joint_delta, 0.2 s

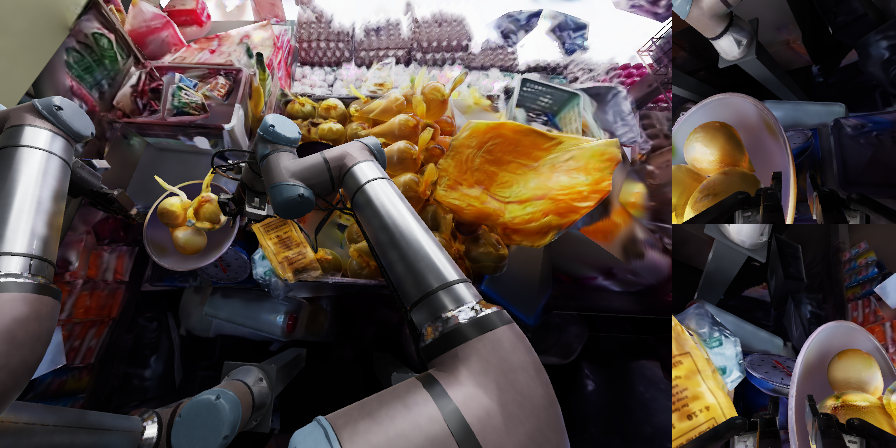R joints 114 -68 85 -102 -52 15, 444 266 225, -30 54 -79, -3 82 57, 26. L joints 116 -67 73 -70 -102 34, 444 548 237, -29 -38 -88, 2 91 -41, 25. Camera 212 -31 817, 37 5 -93, 5 -100 -4

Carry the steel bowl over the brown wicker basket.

R501501501496500501501 L500502502499499500501
